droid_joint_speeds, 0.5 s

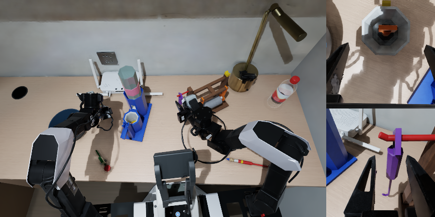R joints 42 103 -39 -57 -23 -1, 386 -71 167, 91 35 -24, 36 -93 0, 32. L joints -9 105 -68 12 15 -18, 418 286 91, 56 12 -82, 20 -98 0, 83. Camera 1 15 851, 47 -1 -88, -12 -99 -5

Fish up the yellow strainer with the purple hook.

[-0.01, 0.05, -0.01, -0.08, 0.01, -0.02, 0.97, 0.00, 0.00, 0.00, 0.00, 0.00, 0.00, 0.17]
